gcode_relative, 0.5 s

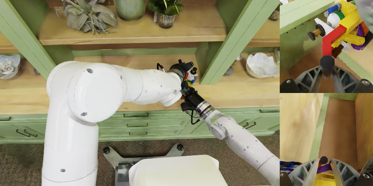R 530 -180 112, 84 54 -6, -2 14 99, 25. L 574 -179 212, 74 -46 -49, -3 70 -71, 15. Camera 85 53 809, 50 -2 -87, -5 -100 0

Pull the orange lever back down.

T1 G91 G1 X9.2 Y6.1 Z-0.2 A0.0 B0.0 C0.0 S22.2
T2 G91 G1 X0.0 Y0.0 Z0.0 A0.0 B0.0 C0.0 S0.0
